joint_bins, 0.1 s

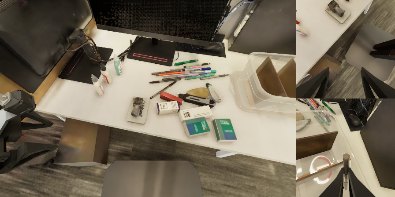R joints -80 76 94 -60 -32 60 -21, 550 -514 156, 52 56 -64, 83 -50 24, 8. L joints -38 -68 27 145 72 -19 -68, 292 243 171, 24 -43 -87, -87 -50 0, 56. Torso joints 100. Base. Camera 219 26 461, 50 0 -87, 0 -100 0

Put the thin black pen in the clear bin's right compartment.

129 127 129 129 129 126 127 0 128 128 128 128 128 128 128 146 128 128 128 128
